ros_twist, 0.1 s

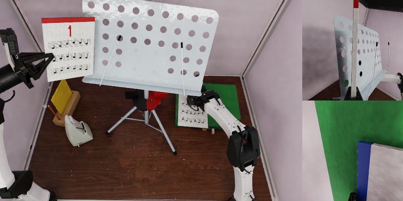R 535 -229 144, 67 -5 -74, -74 6 -67, 0. L 321 272 629, 57 -82 8, -81 -55 20, 5. Camera -123 -12 1113, 53 0 -85, 1 -100 1

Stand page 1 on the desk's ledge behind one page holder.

right_twist: {linear: {x: 0.002, y: 0.000, z: 0.020}, angular: {x: 0.02, y: 0.00, z: -0.05}}
right_gripper: {position: 0.000}
left_twist: {linear: {x: 0.007, y: -0.006, z: -0.006}, angular: {x: -0.03, y: 0.03, z: -0.06}}
left_gripper: {position: 0.000}
